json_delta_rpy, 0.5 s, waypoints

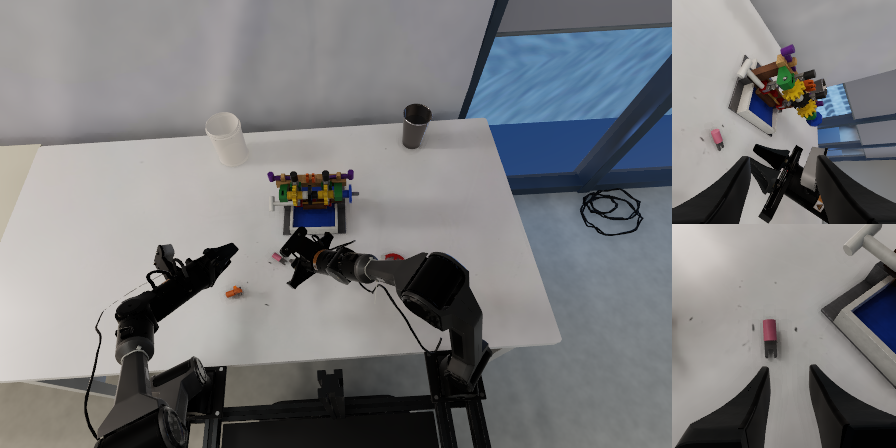R 300 61 59, 45 52 -73, 79 -61 5, 30. L 248 203 203, 71 -58 -39, 7 -49 87, 53. Camera -124 -39 979, 49 0 -87, -5 -100 -3

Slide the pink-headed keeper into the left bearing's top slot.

{"right": {"position": {"x": -3.8, "y": 20.0, "z": -19.3}, "rotation": {"roll": 16.6, "pitch": -8.6, "yaw": 1.7}, "grip": 0.31}, "left": {"position": {"x": 0.0, "y": -0.1, "z": 0.1}}}
